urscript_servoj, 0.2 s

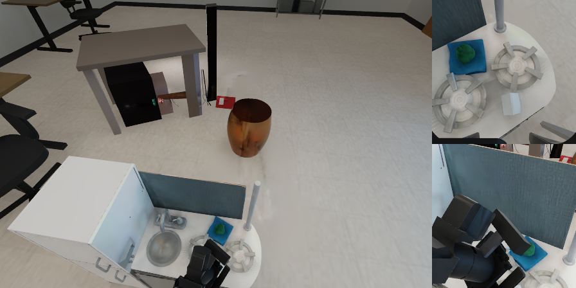R joints -10 67 16 -4 14 18, 215 -69 127, 50 -34 -79, -55 -83 1, 68. Camera 38 -109 1031, 68 8 -73, 12 -99 0
servoj([-0.1831, 1.1676, 0.2851, -0.0749, 0.2482, 0.3192])
rq_move(21)

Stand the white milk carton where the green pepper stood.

servoj([-0.2115, 1.1802, 0.2626, -0.0231, 0.2176, 0.2742])
